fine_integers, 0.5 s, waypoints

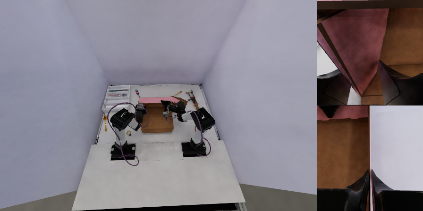R 369 -38 184, 39 92 -2, 8 -2 100, 3. L 389 156 76, 100 -4 -9, -4 -100 0, 45. Camera -167 16 957, 54 -3 -84, -3 -100 1
36892,-3834,18392,4919,20339,20346,289,38876,15592,7569,22970,-426,21002,4490

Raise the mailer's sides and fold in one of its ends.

36875,-3852,18389,4846,20404,20376,0,40933,16797,7889,23136,322,21220,4594
